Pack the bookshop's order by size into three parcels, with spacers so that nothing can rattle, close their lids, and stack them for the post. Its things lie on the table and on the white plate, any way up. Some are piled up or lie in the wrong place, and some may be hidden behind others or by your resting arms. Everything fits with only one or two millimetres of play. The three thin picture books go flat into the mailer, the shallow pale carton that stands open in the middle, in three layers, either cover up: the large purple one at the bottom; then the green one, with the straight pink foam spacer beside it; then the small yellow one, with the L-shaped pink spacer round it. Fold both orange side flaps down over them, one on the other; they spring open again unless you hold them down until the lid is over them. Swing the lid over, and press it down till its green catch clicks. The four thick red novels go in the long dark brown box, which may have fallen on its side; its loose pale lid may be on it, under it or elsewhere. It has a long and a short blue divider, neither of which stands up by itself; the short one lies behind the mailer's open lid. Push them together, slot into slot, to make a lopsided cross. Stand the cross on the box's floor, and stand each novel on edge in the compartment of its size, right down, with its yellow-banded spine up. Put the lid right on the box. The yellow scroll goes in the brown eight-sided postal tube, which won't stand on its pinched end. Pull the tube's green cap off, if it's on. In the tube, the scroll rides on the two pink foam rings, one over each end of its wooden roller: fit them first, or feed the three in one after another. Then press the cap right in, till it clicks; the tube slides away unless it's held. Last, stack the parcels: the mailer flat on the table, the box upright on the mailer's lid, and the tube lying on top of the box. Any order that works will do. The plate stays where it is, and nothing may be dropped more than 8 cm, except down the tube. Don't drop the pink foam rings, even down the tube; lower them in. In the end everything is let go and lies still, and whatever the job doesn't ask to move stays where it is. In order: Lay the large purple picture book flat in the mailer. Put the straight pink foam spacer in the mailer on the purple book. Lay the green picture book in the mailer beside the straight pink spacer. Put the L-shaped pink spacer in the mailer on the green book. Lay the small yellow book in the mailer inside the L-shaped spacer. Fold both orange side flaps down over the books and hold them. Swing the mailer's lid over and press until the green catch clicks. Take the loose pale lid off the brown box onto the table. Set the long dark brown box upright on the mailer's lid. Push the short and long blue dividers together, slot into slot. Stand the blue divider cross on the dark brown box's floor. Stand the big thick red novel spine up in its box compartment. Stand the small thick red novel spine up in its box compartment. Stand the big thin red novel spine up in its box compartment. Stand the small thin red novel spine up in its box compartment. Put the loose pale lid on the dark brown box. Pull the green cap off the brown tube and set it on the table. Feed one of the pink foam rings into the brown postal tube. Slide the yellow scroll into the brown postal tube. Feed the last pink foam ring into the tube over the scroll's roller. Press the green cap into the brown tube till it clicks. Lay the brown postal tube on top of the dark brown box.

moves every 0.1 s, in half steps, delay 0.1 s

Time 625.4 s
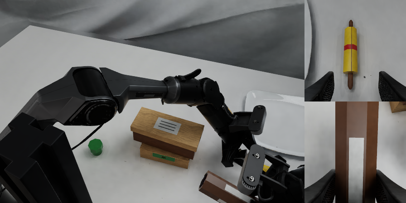C545 R544626305459589521544499590042 L564643339562572470456501410052

L508504512
L503496509
L501492510
L501492508
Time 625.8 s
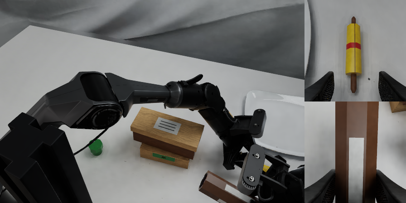C545 R544626305459589521544499590042 L566645339563571469456500410052

L501492508
L501492508
L500494506
L499494504
L501496502
hold
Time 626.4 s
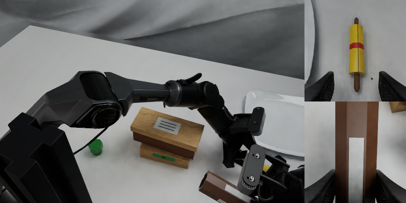C545 R544626305459589521544499590042 L566645340564571470457501410052

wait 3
L515514489
L530530477
L533540474
L531544473
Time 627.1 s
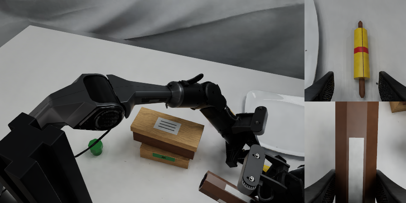C545 R544626305459589521544499590042 L569646341565570470457502410052

L522534478
L514522487
L506512492499500503493
L502508493499500503493
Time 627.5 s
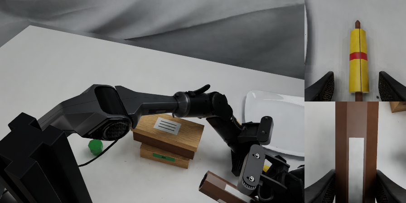C545 R544626305459589521544499590042 L572650338565570470456501410050

L500508494
L499508492
L499510492
L499508492
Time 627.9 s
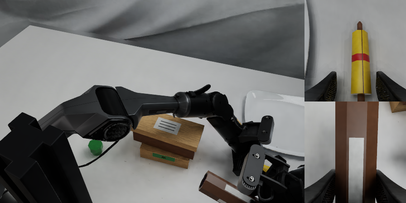C545 R544626305459589521544499590042 L572650338565570470457501410045

L500506494500500500493
L501502496500500500493
hold
hold
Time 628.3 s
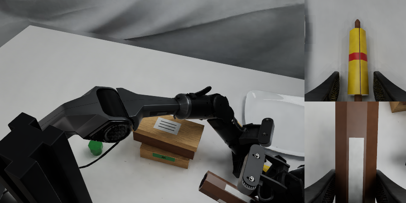C545 R544626305459589521544499590042 L572651337564570470457501410039

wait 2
L498500501500500500492
L498500501500500500492
hold
L502496499
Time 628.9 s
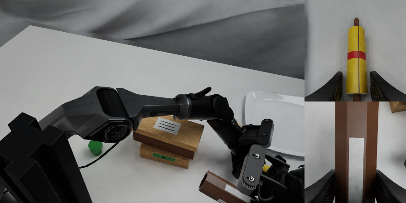C545 R544626305459589521544499590042 L572652337564571469457500410032

L502496499
L503496501
L502496499499500498479
L501496502499500498479
L501496502502500499489
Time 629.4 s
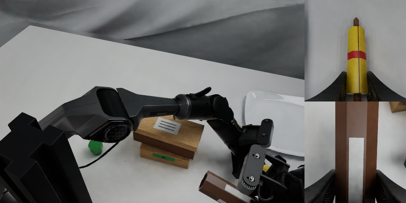C545 R544626305459589521544499590042 L572652337564571469457500410022

L501498502502500499490
L501498502502500499490
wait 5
R505500509 L498488501
R508500518 L498476501
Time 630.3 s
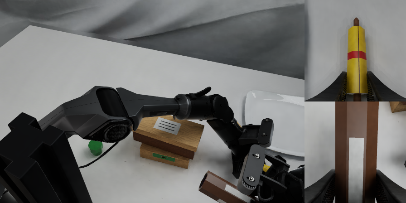C545 R544626305459589521544499590042 L572652337564570470457500410022

R515500533 L493442523503498497490
R522498545 L488414544506496492490
R524498547 L481394557509494489490
R521498542 L473386568509492489490
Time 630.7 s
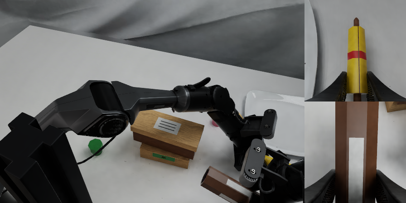C545 R546626308459589520544500590042 L572642340567569473457506410022

R515500531501500502490 L459392567510494492490
R512500523 L447398560511496494490
R508500516 L426414549509496501490
R505498513 L410424541506496504490
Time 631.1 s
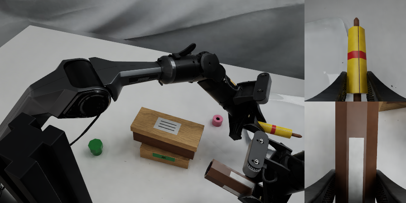C545 R548627312459589520544500590042 L566622351572566480462514409022

R501498510 L391444527504496511490
R501498510 L379458518503496514490
R501498508 L372476502499498517490
R501498508 L368488492498498518490
